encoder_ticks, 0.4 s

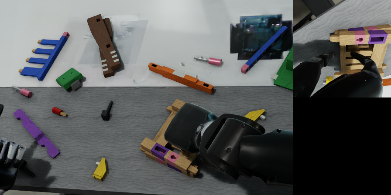R joints -50 -42 71 -32 -52 24 45, 348 -77 51, 20 -7 -98, 48 88 4, 30, tips 3 87 173, 5 140 185, -7 91 119, -28 92 121, -46 95 119. L joints 12 3 19 -17 -49 6 -19, 315 258 172, 34 -46 82, 90 41 -14, 95, tips 13 77 165, 14 192 161, 22 103 108, 41 105 108, 58 110 105. Camera -27 -184 720, 58 25 -77, 16 -97 -19
1475,1576,2860,1678,1459,2317,2564,30,3,87,173,5,140,185,-7,91,119,-28,92,121,-46,95,119,2187,2081,2266,1853,1485,2121,1827,95,13,77,165,14,192,161,22,103,108,41,105,108,58,110,105

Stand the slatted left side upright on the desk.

1487,1614,2846,1674,1398,2304,2640,29,3,87,173,5,140,185,-7,91,119,-28,92,121,-46,95,119,2187,2081,2266,1853,1485,2121,1827,94,13,77,165,14,192,161,22,103,108,41,105,108,58,110,105
